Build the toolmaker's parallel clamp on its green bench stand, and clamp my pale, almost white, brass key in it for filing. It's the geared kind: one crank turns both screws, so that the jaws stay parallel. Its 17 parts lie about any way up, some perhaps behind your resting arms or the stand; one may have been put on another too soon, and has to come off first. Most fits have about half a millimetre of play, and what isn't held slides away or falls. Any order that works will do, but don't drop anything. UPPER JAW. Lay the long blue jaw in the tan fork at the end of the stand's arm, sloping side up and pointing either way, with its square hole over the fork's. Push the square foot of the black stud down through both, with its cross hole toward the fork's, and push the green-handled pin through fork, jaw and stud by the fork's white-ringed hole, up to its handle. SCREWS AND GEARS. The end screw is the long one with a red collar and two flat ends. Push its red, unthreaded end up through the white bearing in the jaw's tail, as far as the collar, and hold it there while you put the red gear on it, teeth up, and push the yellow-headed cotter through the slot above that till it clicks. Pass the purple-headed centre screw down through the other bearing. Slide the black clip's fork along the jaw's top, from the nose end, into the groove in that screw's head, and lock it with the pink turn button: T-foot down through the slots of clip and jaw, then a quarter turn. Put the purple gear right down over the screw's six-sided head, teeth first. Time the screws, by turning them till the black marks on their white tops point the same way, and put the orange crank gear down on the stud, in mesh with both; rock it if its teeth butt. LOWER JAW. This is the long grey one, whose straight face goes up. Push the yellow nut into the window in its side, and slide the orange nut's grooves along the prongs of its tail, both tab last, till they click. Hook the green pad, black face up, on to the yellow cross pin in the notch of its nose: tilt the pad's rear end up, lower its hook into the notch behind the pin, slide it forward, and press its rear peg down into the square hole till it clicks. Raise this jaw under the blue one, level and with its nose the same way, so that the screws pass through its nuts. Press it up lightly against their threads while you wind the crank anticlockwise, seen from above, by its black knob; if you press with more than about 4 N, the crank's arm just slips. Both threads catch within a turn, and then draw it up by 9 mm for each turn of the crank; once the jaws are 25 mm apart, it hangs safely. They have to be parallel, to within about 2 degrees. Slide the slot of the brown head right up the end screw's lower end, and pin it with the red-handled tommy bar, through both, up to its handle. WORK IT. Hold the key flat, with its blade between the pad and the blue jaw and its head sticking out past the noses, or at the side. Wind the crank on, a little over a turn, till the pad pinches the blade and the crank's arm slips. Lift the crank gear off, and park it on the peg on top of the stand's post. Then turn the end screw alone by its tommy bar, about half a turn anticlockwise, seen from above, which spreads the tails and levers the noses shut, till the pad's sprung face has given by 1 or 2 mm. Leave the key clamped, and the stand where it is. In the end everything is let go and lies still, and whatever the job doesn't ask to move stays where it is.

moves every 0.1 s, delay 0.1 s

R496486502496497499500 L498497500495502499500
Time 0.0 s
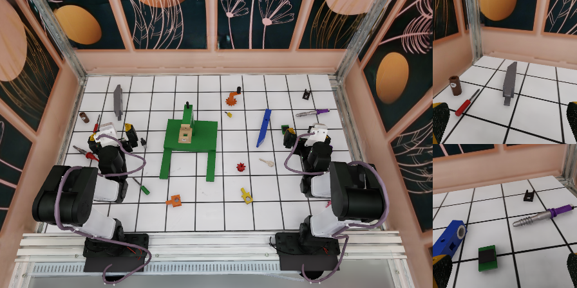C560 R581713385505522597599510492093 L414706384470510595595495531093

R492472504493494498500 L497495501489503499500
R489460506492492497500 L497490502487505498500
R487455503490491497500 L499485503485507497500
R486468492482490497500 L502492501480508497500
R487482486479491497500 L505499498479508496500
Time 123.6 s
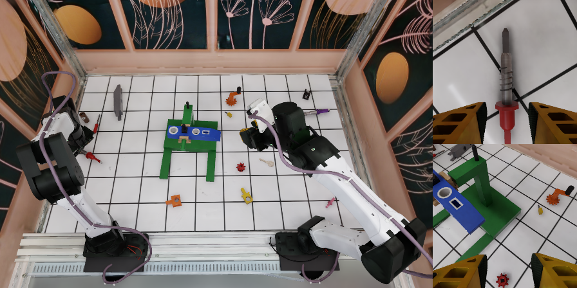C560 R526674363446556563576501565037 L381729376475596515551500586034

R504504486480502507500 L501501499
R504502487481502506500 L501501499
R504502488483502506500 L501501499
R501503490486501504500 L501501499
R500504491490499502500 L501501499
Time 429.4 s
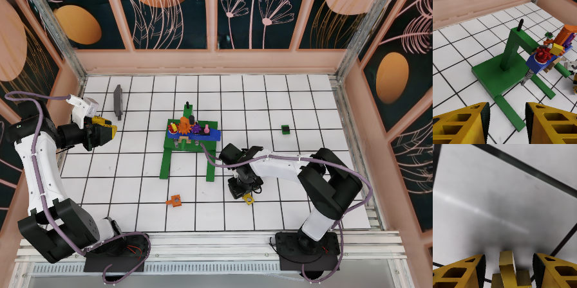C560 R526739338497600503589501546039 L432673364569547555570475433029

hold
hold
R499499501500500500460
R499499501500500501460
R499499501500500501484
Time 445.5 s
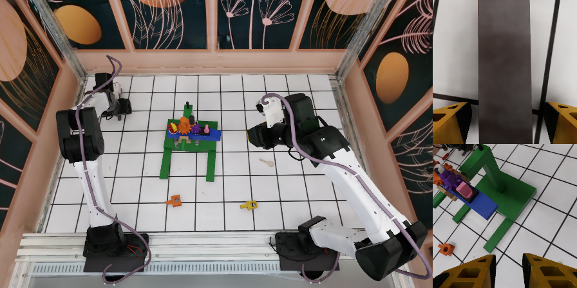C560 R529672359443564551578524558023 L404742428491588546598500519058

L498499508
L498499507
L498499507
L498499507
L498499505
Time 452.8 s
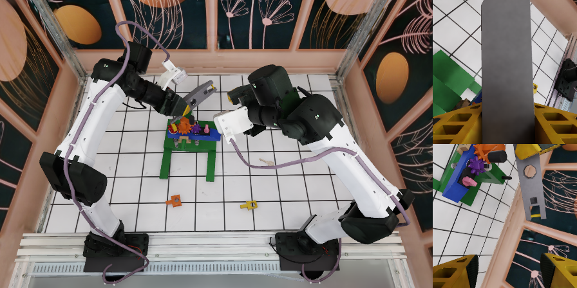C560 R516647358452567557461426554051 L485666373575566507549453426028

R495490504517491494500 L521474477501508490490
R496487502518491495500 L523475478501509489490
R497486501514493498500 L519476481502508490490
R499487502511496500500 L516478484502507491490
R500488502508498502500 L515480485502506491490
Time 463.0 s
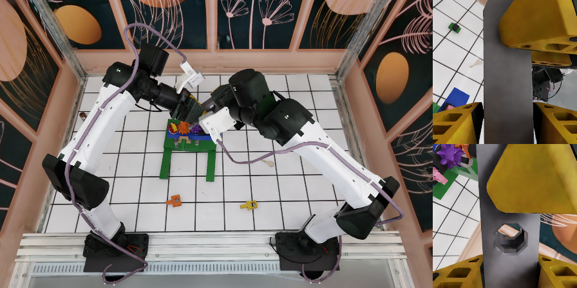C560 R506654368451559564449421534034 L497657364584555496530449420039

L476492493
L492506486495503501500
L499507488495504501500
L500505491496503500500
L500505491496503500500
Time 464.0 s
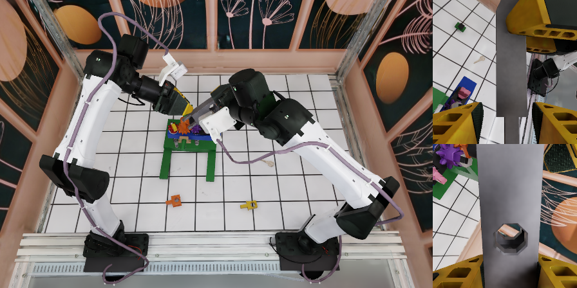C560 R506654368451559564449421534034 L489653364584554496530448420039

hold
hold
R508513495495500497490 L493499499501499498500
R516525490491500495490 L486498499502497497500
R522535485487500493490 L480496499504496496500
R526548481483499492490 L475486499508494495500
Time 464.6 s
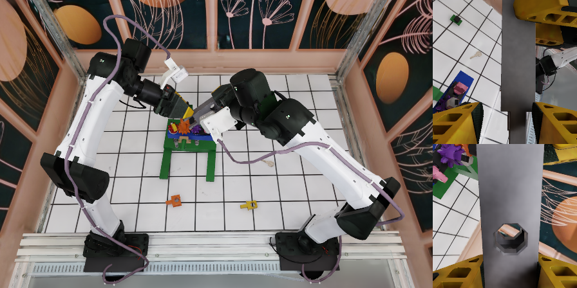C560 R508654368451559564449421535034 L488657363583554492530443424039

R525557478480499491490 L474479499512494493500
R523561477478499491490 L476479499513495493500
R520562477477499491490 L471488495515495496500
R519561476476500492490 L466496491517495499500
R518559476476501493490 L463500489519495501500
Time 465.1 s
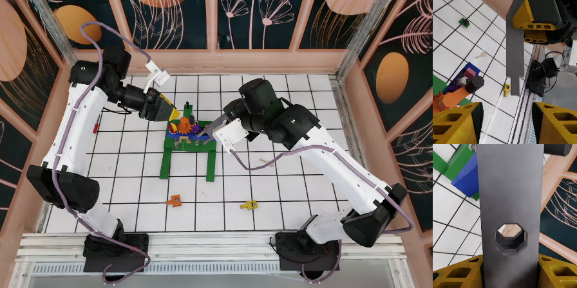C560 R516668364456572554444432547034 L478656362586551500533444424039

R518559474475502494490 L461502492521494502500
R518559474475503494490 L460507496521493503500
R517558473475503494490 L461510500519492504500
R516558473475504494490 L460511505518490505500
R515559472474505494490 L459510508518489505500
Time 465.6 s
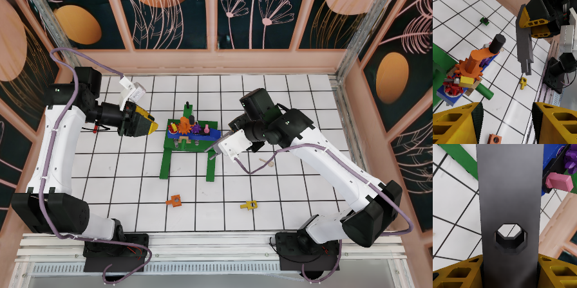C560 R521683360461583539442445560034 L463662358584552515542454422039

R515559472474505494490 L459510509517489505500
R514561472473506494490 L458509510517488505500
R514564472472506493490 L457509510516487505500
R513564472472506493490 L458507510515487504500
R512563472472506493490 L457504510515486504500
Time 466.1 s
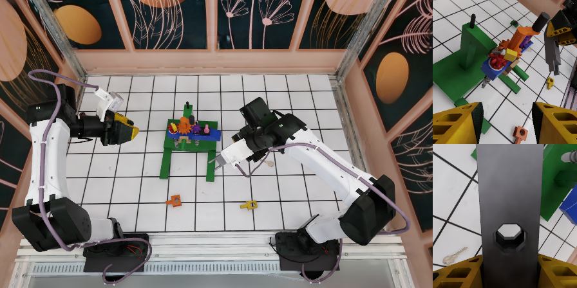C560 R524697355465590525444459572034 L447670360579552534556463426039

R510562471472507493490 L457503509514486503500
R509559472473507494490 L458502508514486503500
R505559473474506494490 L472497506512491503500
R502558474475505494490 L486493504511496503500
R500556474475504495490 L495489503509499503500
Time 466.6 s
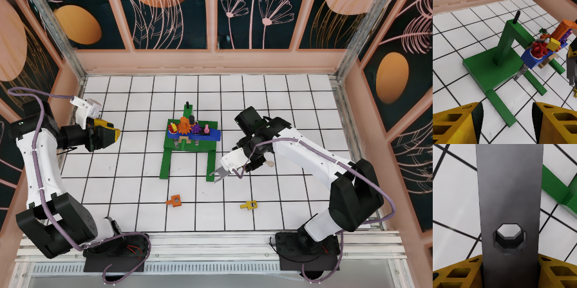C560 R525713351472596507447478582034 L433675363571549550568468435039

R502545474479504495490 L496490502508499503500
R503539475482503496490 L496490501507499503500
R504536476485502497490 L496491501507498503500
R505537477486501496490 L496492501506498503500
R506537476485501496490 L497495501504499502500
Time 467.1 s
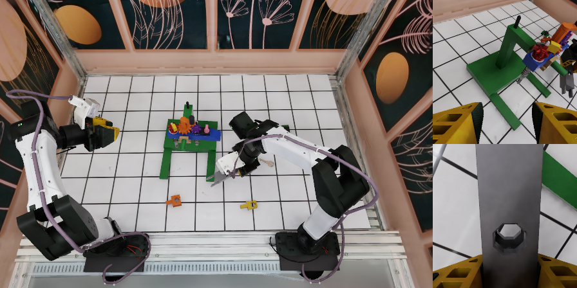C560 R522723351473596499449486585034 L432674363570547553569473433039

R506533476486501496490 L498499501
R506530475486501496490 L498501501
R508529474486501496490
R508529473486500495490
R509529472486500495490
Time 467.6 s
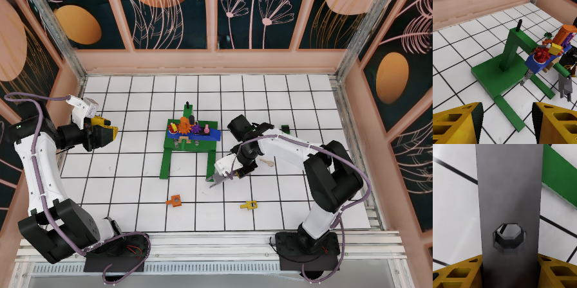C560 R521729352472596498449487585034 L432672363569547555570476433039

R509528472486500495490
R509525472486500495490
R509523471486500495490
R510521471486500495490
R510521471486500495490
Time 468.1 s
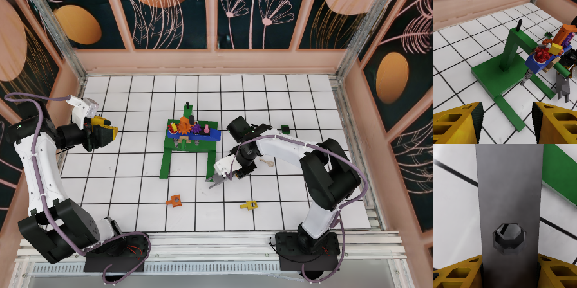C560 R521731353472596498449487585034 L432673364569547555570476433039

R511521470485500495490
R511521470485500495490
R510517473487500495490
R507509481491500496490
R505503487494500497490
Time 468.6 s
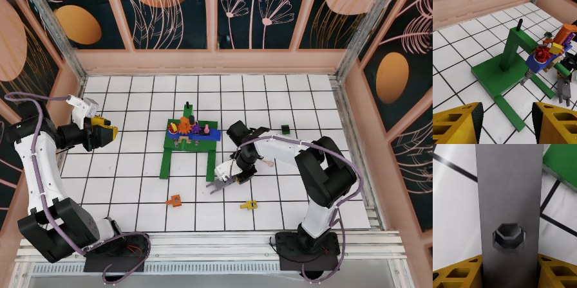C560 R522735349474596491449495586034 L432673364569547555570475433039

R505501491496501498490
R505501494497500498490
R504501496
R502500499
hold
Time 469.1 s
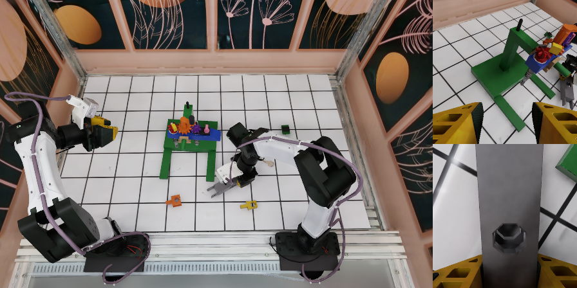C560 R523735346476596486449499586034 L432673364569547555570475433039

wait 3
R500499502
R499499502
R499499502
hold
hold
R500499502
hold
hold
R499501502
R499503502
R500505503
R500505504501501501490
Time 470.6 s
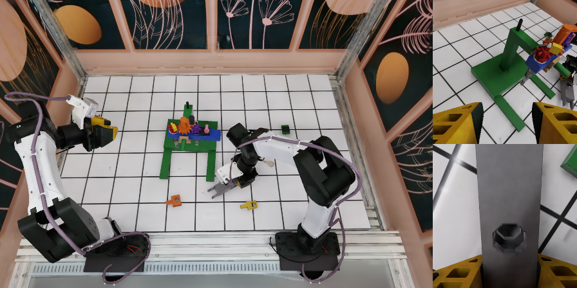C560 R523736345476596485449501586034 L432673364569547555570475433039

R500506504
R499506504
R499508504
R499509504
R499510504
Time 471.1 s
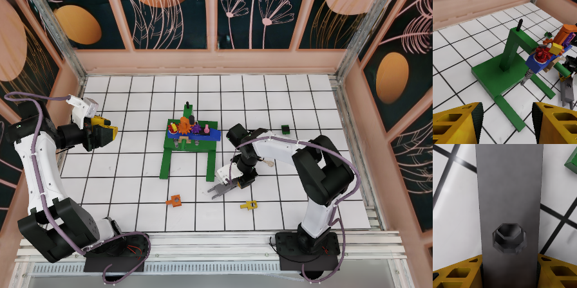C560 R523737345477596485449502586034 L432673364569547555570475433039

R500500500500500500490
hold
hold
hold
R500500502500500500515
R500500501500500500515
R500500501500500500513
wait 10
R504486502 L511509497498501501513
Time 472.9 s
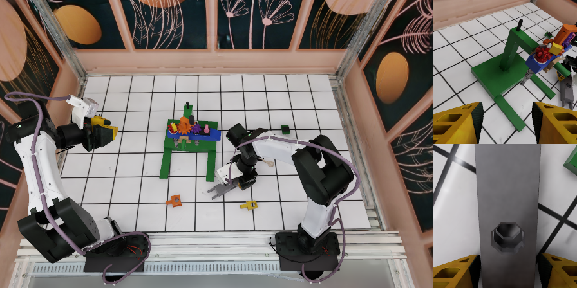C560 R523737346477596485449501586047 L432673364569547555570475433039

R508472504500502500500 L522518493497503503513
R512459506 L531527489496504504507
R520463504500507499500 L535533486496504506500
R527471501500511498500 L532534489497502507500
R530482498498513496500 L527533492497501507500
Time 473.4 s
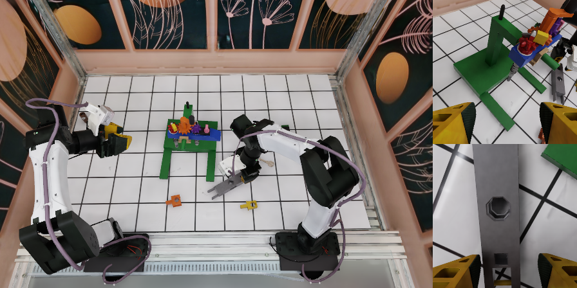C560 R526728349476596485453502588047 L442679359572550548565474428051

R527490500497516495500 L526533494498500507500
R523494502497517494500 L526533495498500507500
R520495504498518494500 L526533495499500507500
R519495507499519493500 L526531496500500507500
R518496511500520492500 L526531497501499506500
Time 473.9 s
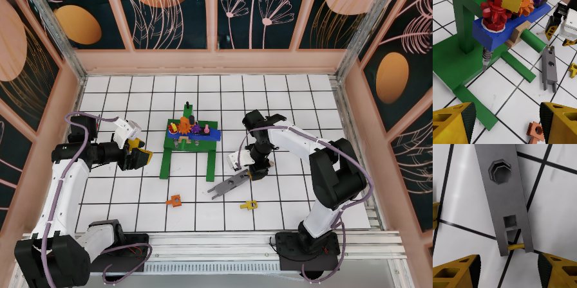C560 R533726350477596484469508595047 L455691353573557539560474424051

R517496513500519492500 L526529497502499506500
R517497514500520492500 L527527498503499506500
R517499514499520491500 L528526499504499505500
R518501512498520491500 L527524499504498505500
R517502513498520491500 L528524498505498505500
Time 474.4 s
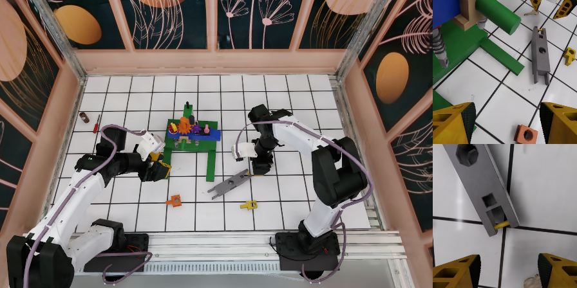C560 R537724355479597488490510599047 L469703347572562530554476420051

R518501513498520491500 L529522499506497504500
R517501514498520491500 L529522499506497504500
R517500515498520490500 L529523500506496504500
R518500515498520490500 L530524500507496504500
R518500514499520491500 L530523500507496504500
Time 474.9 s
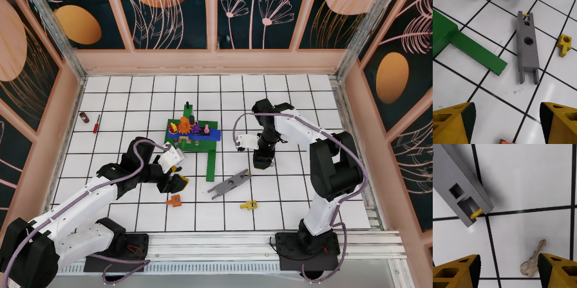C560 R540724361482598489512513598047 L482713341570567525549480415051

R520501516498522490500 L527520502508494503500
R521500519498525489500 L525517504509493502500
R522500523498527489500 L523516504509493502500
R524500523498528489500 L522516503509493502500
R525500522497529489500 L518513505509493501500
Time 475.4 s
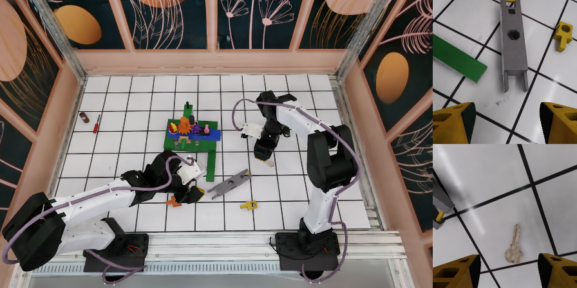C560 R544724370485599491538514591047 L493722336566571524546486412051

R525499522497529489500 L514510506509493500500
R525499522497529488500 L511508507508492499500
R526499522497529488500 L510508505508493500500
R527499523497529488500 L510510503508493500500
R528499522496529489500 L510510503508494500500
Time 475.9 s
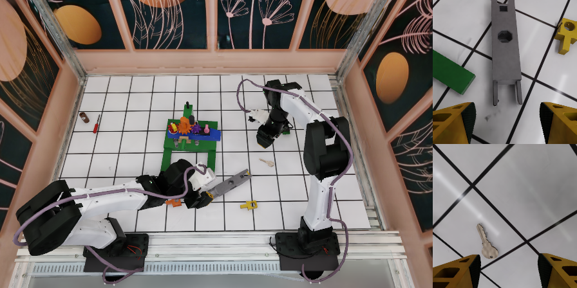C560 R550724382489599492567513573047 L499727334563573527547492412051

R529499522496529489500 L510510503507494500500
R530499521496529489500 L509509504507494500500
R531499521496529489500 L506504505507494499500
R532499520496529489500 L504499507507494497500
R531499518496527490500 L503495508506494496500
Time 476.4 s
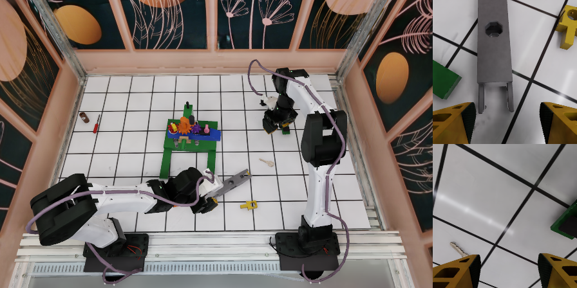C560 R558723395493599493588510547047 L502732332560575529547497412051

R529500514496524490500 L502496507505494496500
R526500509496521491500 L501497506505495497500
R520501502496515492500 L501498505505495497500
R518501500496513493500 L500499504504496498500
R517501501496511493500 L499500503502497499500
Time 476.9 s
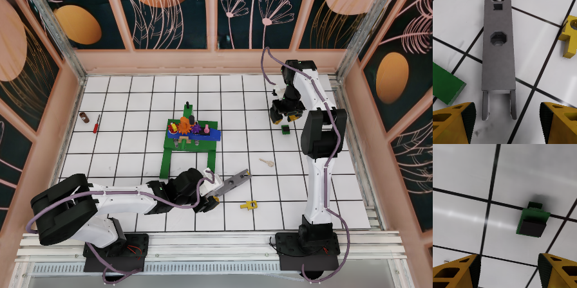C560 R565722403495600493597507524047 L503731334560572533549499413051

R517502503497511493500 L500499503
R518503502497510493500
R517503501497510493500
R517502502497509493500
R516502502497509493500 L499502499
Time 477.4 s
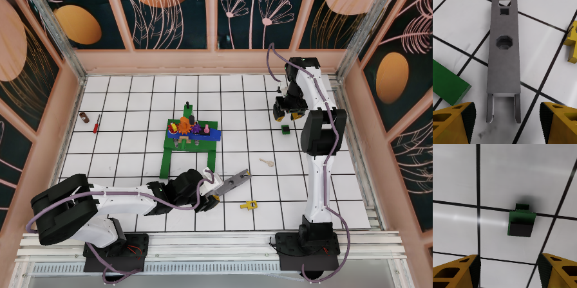C560 R568722405495600492599506514047 L503730335560571536552500414051

R515502500497507493500
R513503497497506493500
R511503496497504494500
R510503496498503494500
R510504497498503494500
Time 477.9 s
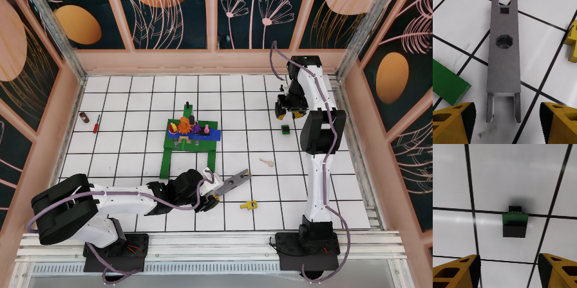C560 R570721407496600491599505509047 L503730335560571536552500414051

R510504497498503494500
R509504497498502495500
R507504498498501496500
R504503498
R502502499
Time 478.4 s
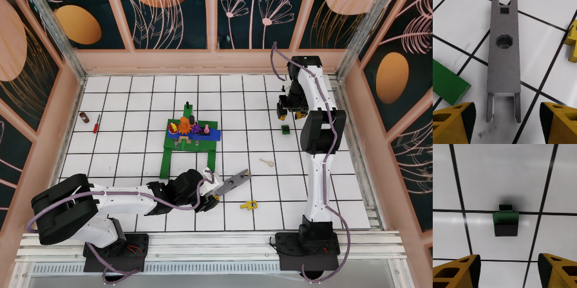C560 R572722406500599490600500507047 L503730335560571536552500414051

hold
R499498501
R499498501
R499498501
R499498501
R499498501
R499499501
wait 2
L504505504
L508510509
L514512512
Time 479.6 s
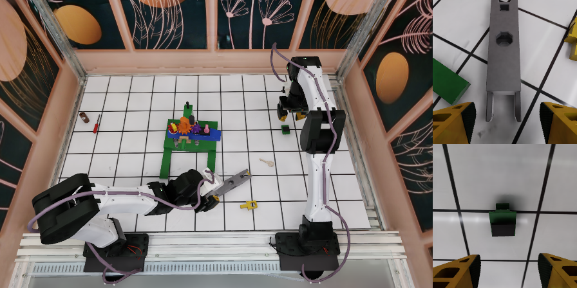C560 R572723406501599489600499506047 L503733334559573535552500414051

L520504517503501496500
L523491518505501493500
L527485519506501491500
L528484518506501490500
L526488517505500491500
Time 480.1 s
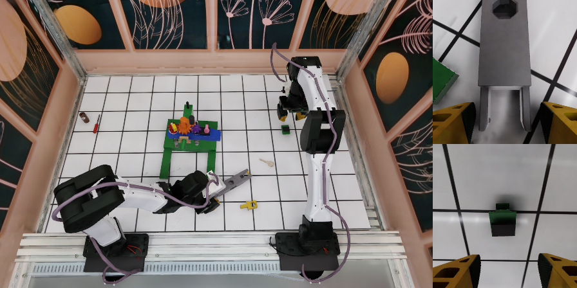C560 R572723406501599489600499506047 L504741336555577533551500414051

L522488515504500492500
L520489514504500493500
L518491513503500494500
L517493513503500495500
L516495512502500496500
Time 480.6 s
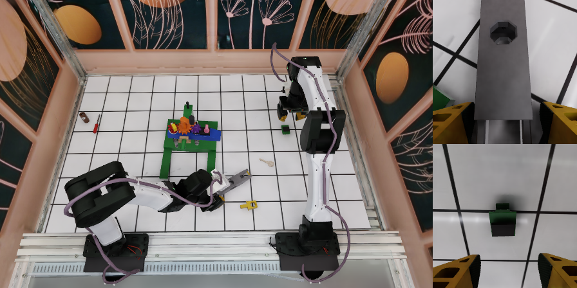C560 R572723406501599489600499506047 L508742338558574534551500414051

L514496511502500496500
L511496509502500497500
L508496507
L506496506
L506496506
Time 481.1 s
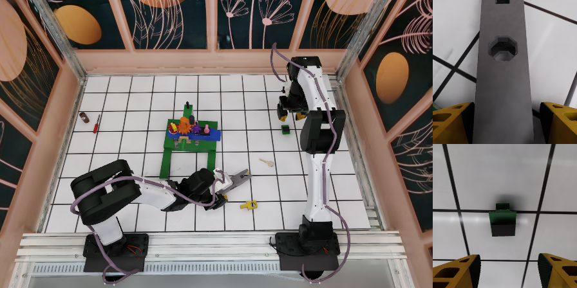C560 R572723406501599489600499506047 L511741339560572535550500414051

L506496506
L505496506
L504497504
L503497503
L503497503
L502497503
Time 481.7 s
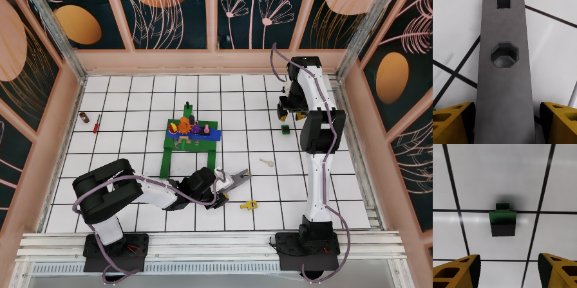C560 R572723406501599489600499506047 L512741340560572535550500414051

L502497503
L502497503501499499460
L502497503501499499460
L501497501500499499468
L501497500500500499467
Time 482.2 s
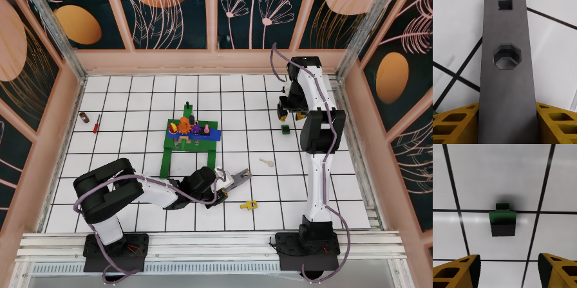C560 R572723406501599489600499506047 L512741341560572535551500414034

L501497500500500499467
L501497500
L501497500
L500498500
L501498500
L501498500
L501498500
L500498500
L500498500
L500498500
L501498500
L501498500
L500498500
L500498500
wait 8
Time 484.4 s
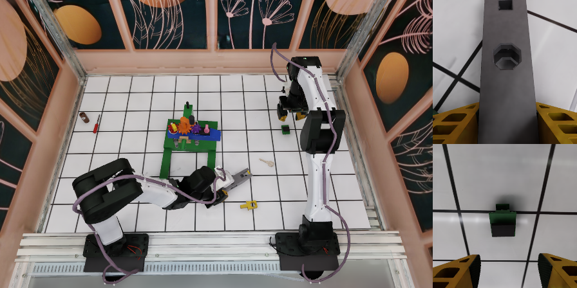C560 R572723406501599489600499506047 L512741341560572535551500414034

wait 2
R496509496501500501508
R493516493501500501508
R492519493502499502500
R493513503506500502500
R493508508507500502500
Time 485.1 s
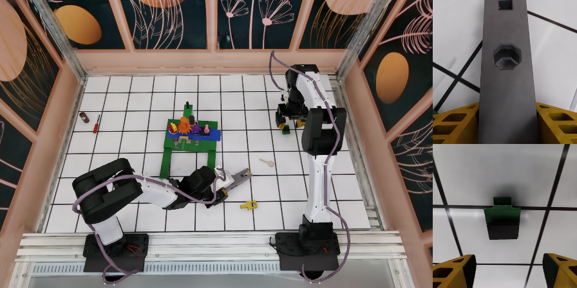C560 R573730401502599484600500507055 L512741341560571535551500414034

R493505509507500502500
R493502508505500502500
R494502506504500502500
R494501505503500501500
R494504502
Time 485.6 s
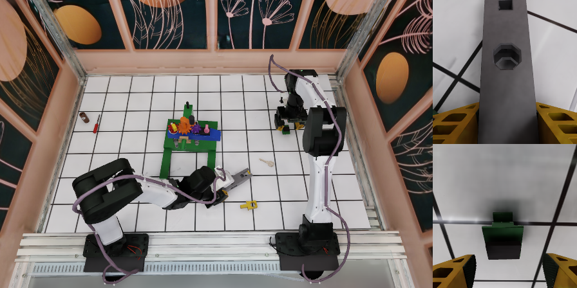C560 R572734402501599488600500507055 L512741341560571535550500414034

R494503501
R494503501
R494500503
R494498503
R494497502
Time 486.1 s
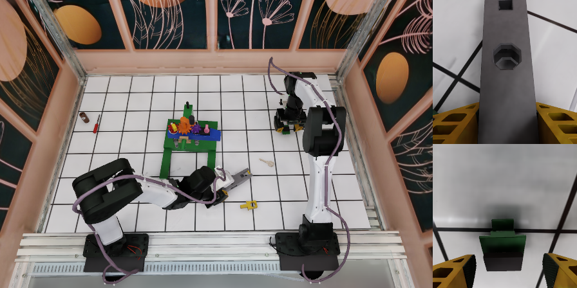C560 R572736402501599488600500507055 L512741341560571535550500414034

R494497502
R494496501
R494496501
R494496501
R496496501
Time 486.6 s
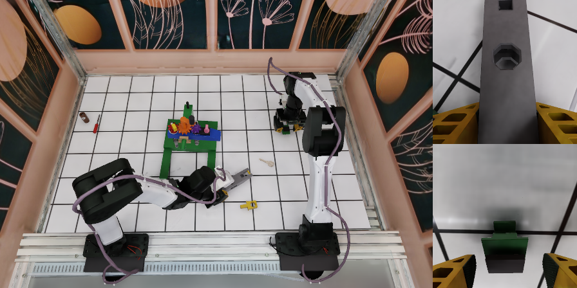C560 R572736402501599489600500507055 L512741341560571535550500414034

R497496501
R499498501
hold
hold
hold
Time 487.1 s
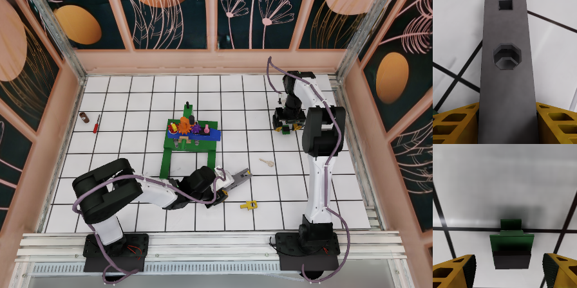C560 R571735402500599490600500506055 L512741341560572535550500414034

R500500500500500500460
R500500500500500500460
R500500500500500500464
R501500500500500500475
R501500500500500500475
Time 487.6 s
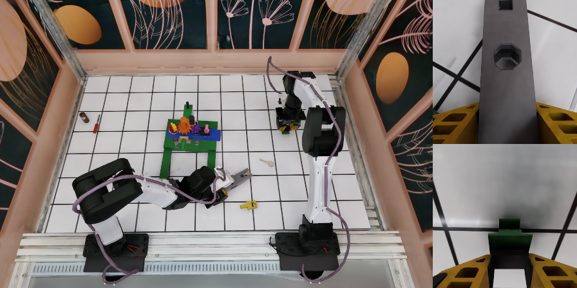C560 R571735402500599490600500506025 L512741341560572535550500414034

R500500500500499500475
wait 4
R499479498500501501490
R498458495
R489457483497507504490
R481463469494513506490
R480479464491513506490
R476494457487515506490
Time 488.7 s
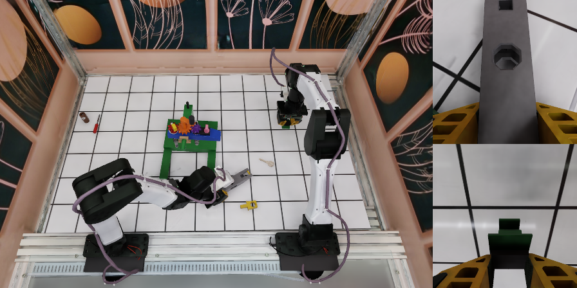C560 R568724401496600494600504501025 L512741341560572535550500414034

R473502456486516507490
R474502458487516506490
R471497462490517507490
R468494466492518508490
R469495469493517508490
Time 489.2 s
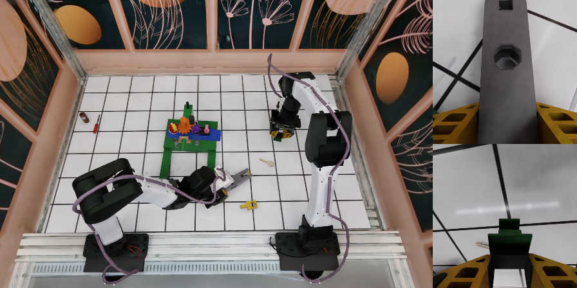C560 R559723386487598482598510484025 L512741341560572535550500414034

R468496471492518508490
R466497471492518509490
R470498475493517508490
R469496473492518509490
R467494473492520511490
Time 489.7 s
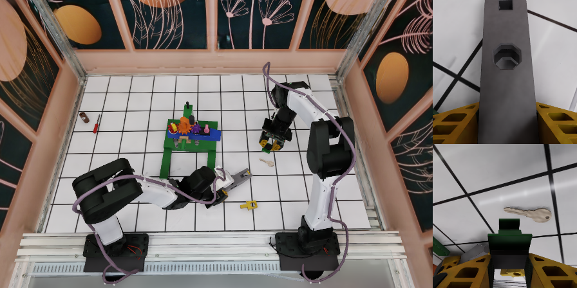C560 R548721374474594478592517465025 L512741341560572535550500414034

R474496479493517509490
R474495480492518510490
R473495480491520510490
R473494475489522512490
R474492476489522512490
